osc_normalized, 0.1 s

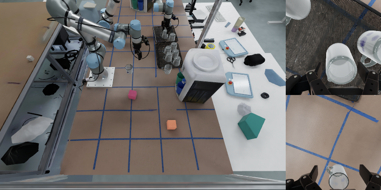R 370 -259 168, 0 0 -100, 38 -93 0, 87. L 682 236 76, 1 0 -100, 54 -84 0, 76. Camera 432 -1123 1004, -2 48 -88, 100 0 -2

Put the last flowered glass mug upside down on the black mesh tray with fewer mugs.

[-0.084, -0.033, -0.057, 0.000, 0.000, 0.000, -1.00, 0.000, 0.000, 0.000, 0.000, 0.000, 0.000, -0.74]
